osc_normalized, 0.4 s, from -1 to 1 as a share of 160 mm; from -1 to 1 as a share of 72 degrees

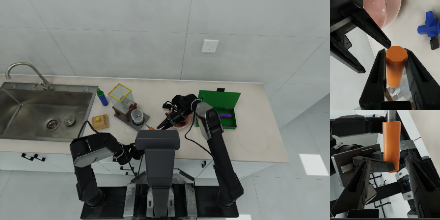R 298 2 153, -47 81 -34, 16 -31 -94, 41. L 268 18 137, 70 -49 -52, -42 30 -86, 22. Camera -95 -14 981, 52 -1 -85, 0 -100 1

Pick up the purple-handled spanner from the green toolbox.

[0.063, -0.155, -0.033, -0.013, -0.101, 0.002, 0.23, 0.278, 0.120, -0.002, 0.096, 0.060, 0.065, 1.00]
